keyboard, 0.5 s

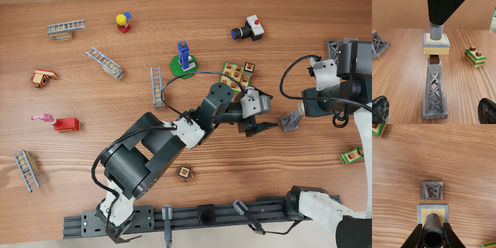R 314 695 279, -4 95 30, 99 -1 17, 18. L 223 747 275, 98 19 9, 9 2 -100, 67. Camera 883, -1 95 31, 100 1 0

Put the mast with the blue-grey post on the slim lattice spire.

R> f6 w1 k1 j1 x15
